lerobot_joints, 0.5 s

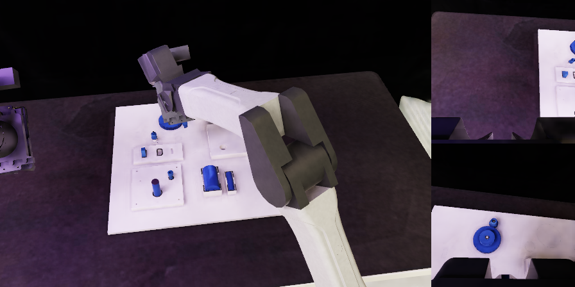R joints 24 129 107 -24 24 14, 545 -73 93, 75 -12 -65, -5 -99 12, 9. L joints -4 87 78 -41 -3 -3, 378 227 192, 64 0 -77, 0 -100 0, 25. Camera -128 -10 731, 67 -14 -73, -21 -98 -1
{"right_j1.pos": 23.9, "right_j2.pos": 129.3, "right_j3.pos": 107.1, "right_j4.pos": -23.6, "right_j5.pos": 24.5, "right_j6.pos": 13.9, "right_grip.pos": 12, "left_j1.pos": -4.2, "left_j2.pos": 86.8, "left_j3.pos": 77.9, "left_j4.pos": -41.5, "left_j5.pos": -2.8, "left_j6.pos": -3.1, "left_grip.pos": 34}

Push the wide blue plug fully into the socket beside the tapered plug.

{"right_j1.pos": 31.4, "right_j2.pos": 135.0, "right_j3.pos": 117.2, "right_j4.pos": -34.3, "right_j5.pos": 31.1, "right_j6.pos": 21.5, "right_grip.pos": 0, "left_j1.pos": -4.2, "left_j2.pos": 86.8, "left_j3.pos": 77.9, "left_j4.pos": -41.5, "left_j5.pos": -2.8, "left_j6.pos": -3.1, "left_grip.pos": 34}
